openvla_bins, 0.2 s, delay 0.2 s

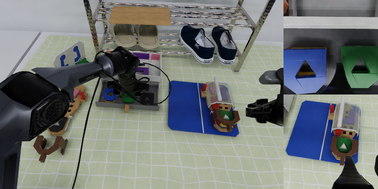R 300 33 470, -4 -2 100, 100 -2 4, 31. L -49 1 704, -2 43 90, 100 7 -1, 51. Camera 579, 2 -64 -77

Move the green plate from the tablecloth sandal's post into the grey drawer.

128 128 128 128 128 128 81 128 127 127 128 127 129 40
